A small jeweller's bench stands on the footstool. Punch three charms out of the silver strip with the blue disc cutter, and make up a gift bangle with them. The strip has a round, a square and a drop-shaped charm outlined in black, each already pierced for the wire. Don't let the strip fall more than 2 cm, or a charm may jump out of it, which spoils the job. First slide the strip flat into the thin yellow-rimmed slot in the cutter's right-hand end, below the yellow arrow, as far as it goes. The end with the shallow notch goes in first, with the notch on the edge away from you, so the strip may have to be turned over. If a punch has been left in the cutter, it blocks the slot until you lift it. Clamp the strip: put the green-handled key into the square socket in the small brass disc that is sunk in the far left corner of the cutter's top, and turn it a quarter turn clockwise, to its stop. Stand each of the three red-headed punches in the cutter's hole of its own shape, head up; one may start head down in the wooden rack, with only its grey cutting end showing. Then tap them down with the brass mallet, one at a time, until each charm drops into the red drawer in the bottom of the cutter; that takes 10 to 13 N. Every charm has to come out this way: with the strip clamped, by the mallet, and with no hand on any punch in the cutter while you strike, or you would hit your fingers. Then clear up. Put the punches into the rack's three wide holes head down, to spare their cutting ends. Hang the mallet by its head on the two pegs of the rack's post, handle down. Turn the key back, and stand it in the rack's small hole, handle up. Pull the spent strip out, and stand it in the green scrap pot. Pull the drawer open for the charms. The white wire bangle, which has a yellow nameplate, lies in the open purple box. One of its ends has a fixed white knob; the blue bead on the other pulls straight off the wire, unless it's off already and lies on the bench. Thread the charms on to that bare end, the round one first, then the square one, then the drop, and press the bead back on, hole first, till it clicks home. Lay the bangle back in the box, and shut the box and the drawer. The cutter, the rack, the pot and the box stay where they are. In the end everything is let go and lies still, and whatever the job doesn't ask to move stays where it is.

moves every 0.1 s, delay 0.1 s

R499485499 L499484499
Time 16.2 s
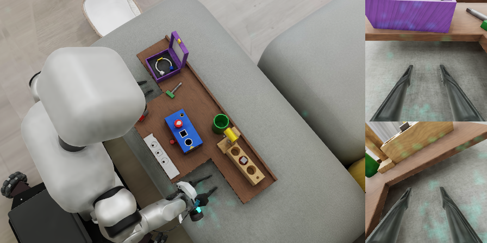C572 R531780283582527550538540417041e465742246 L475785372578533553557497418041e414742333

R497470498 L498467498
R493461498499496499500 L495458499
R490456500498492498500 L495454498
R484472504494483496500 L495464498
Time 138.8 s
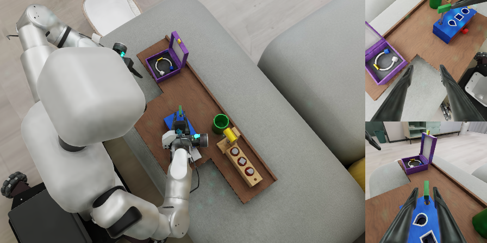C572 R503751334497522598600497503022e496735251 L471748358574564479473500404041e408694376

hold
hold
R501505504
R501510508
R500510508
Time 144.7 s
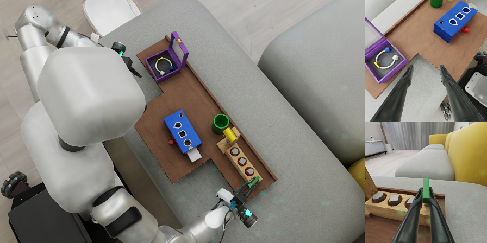C572 R560754282572505569569500428008e496730237 L471748358574564479473500404041e408694375

R504500503495499506500
R502500502497500503500
R501498501
hold
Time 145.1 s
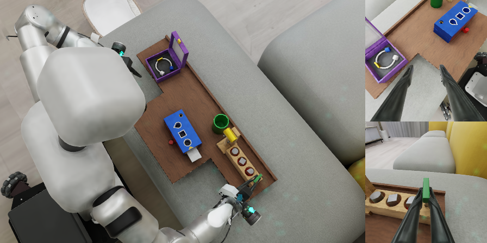C572 R561754283571515568569500428008e498728236 L471748358574564479473500404041e408694375

hold
hold
R501502501498499502490
R502504502496499505492
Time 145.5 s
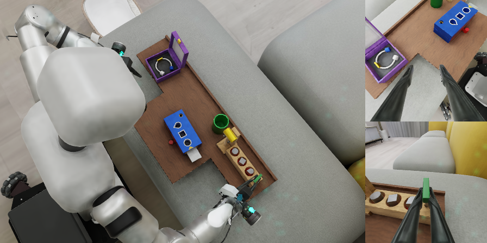C572 R561754283571516569570499428008e498728236 L471748358574564479473500404041e408694375

R502507501497500504493
R501508501
R500508500
R500506500
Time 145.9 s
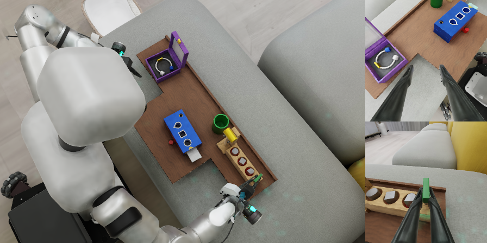C572 R562757284570521568570500428008e498728237 L471748358574564479473500404041e408694375

R500503500499500500514
R500501500499500500513
R500500500500500500510
hold
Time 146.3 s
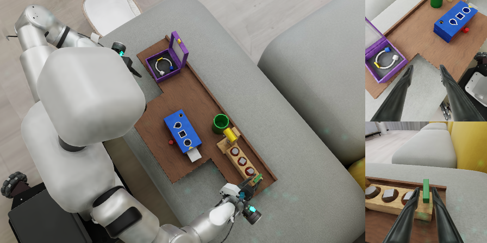C572 R562758284570522568570499428019e498729238 L471748358574564479473500404041e408694375

hold
hold
R495493496
R491485492
R482487494496493501521
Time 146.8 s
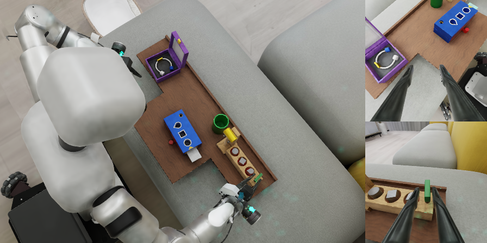C572 R561756283570521568570499428020e498727235 L471748358574564479473500404041e408694375

R474490500491485502521
R471499507488479502510
R471506513487476502500
R470508515486475502500
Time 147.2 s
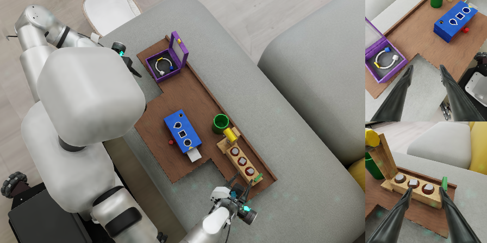C572 R550753285551534579585493449040e497722227 L471748358574564479473500404041e408694375

R471506515486474501500
R471506515486475502500
R471505515487475502500
R471506514487474502500
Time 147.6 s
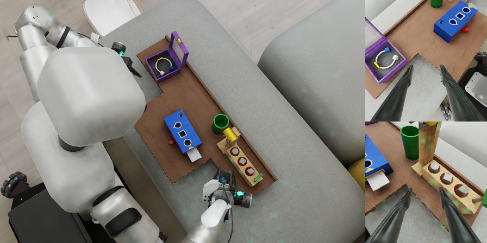C572 R536757291517553583599489487040e500719228 L471748358574564479473500404041e408694375

R472506514487475502500
R472505516487475501500
R471505516487475501500
R474507515489477502500e519489520
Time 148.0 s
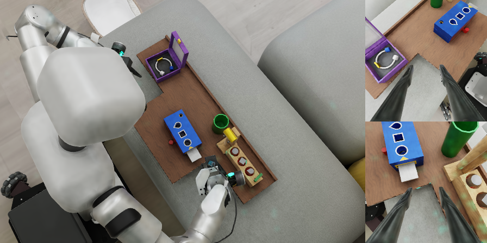C572 R524760297484570570596494527040e504719233 L471748358574564479473500404041e408694375

R477508514490479502500
R489509509494489500500
R496509507499497499500
R498507502
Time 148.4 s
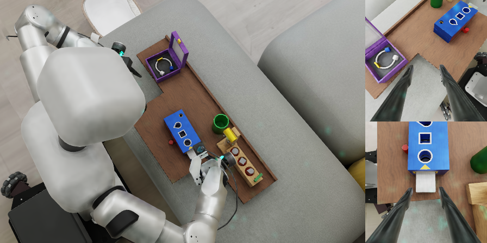C572 R516764301468576556587500549040e511715241 L471748358574564479473500404041e408694375

R499502500e502497502
Re503496501
hold
hold
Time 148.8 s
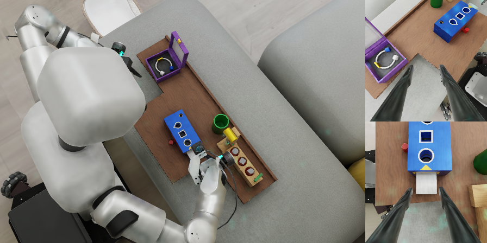C572 R515765302468577556587500550040e511716242 L471748358574564479473500404041e408694375

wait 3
R499507502
R497514504
R495515505
R496513504
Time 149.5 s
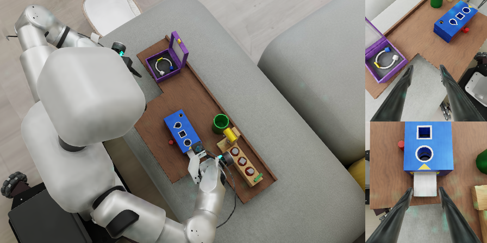C572 R515768303469577556587500549040e511717243 L471748358574564479473500404041e408694375

R497509503e504497508
R498506502e506493507
R501502501
hold
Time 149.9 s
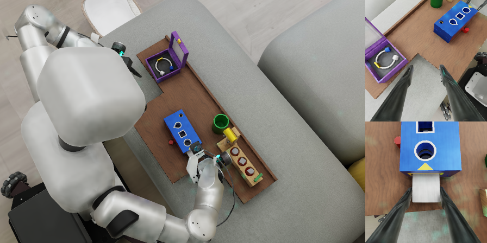C572 R514772304468577556587500549040e511717246 L471748358574564479473500404041e408694375

R500500501500500500460
R500500501500500500460
R500500501500500500465
R500500501500500500465
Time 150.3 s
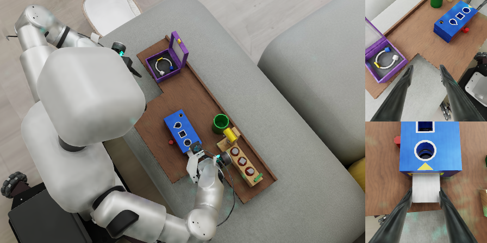C572 R514772304468577556587500549036e512717246 L471748358574564479473500404041e409694376

R500500501500500500465
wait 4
R504500493 L507503486500498501482
R508500485 L514507473501496503482
R513500478 L519511458500496505491
R514500475 L523513451500495506500
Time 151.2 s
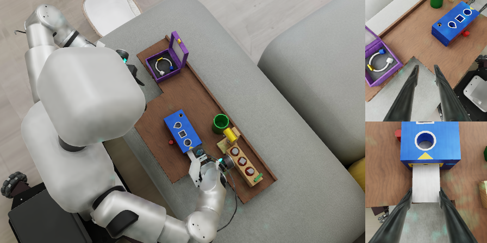C572 R517772300468576556587500549036e512716244 L475750351573567485480501402024e416697377

R515500474e503488492 L524517448499496506500
R515501473e504488494 L524519449499496505500e503592463
R516500473 L526527450499489506500e499601442
R515500474 L529533447499484508500e507593426
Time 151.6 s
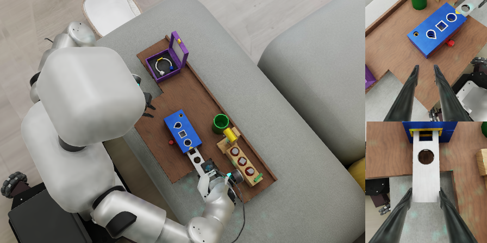C572 R523772289468576556587500549036e512712241 L484755333569571487479502402024e430714372

R514500474 L525533454498483509500e510568428
R514500474 L519529460497487508500e512541440
R513495477 L509517478497495503500
R512489480 L505511495
